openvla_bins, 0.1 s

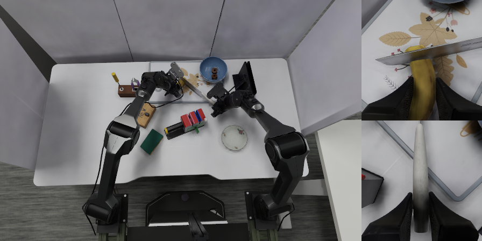R 162 -65 1016, -30 7 95, 68 -68 27, 19. L -19 -165 1061, 41 -2 91, 56 79 -24, 28. Camera 998, 0 -30 -95

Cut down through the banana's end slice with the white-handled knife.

128 128 127 128 128 128 0 128 128 128 128 128 128 68
